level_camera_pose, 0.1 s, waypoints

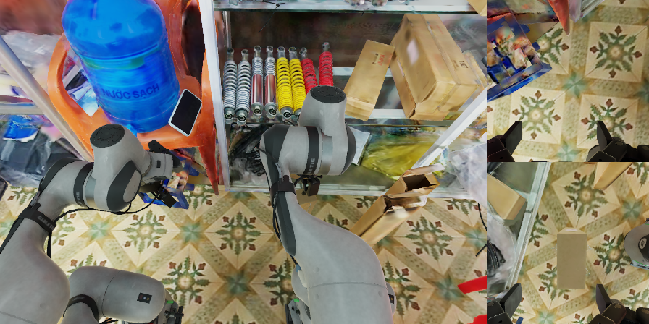R 162 723 415, 0 100 1, 27 0 -96, 89. L -267 780 398, 5 99 11, 76 4 -65, 89. Camera 1143, -1 83 56, 100 1 0
R541681354500600501527500404089 L433695350505599511576504435089

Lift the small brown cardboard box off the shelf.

R542687352500600500527500404089 L437697350512599512573500432089
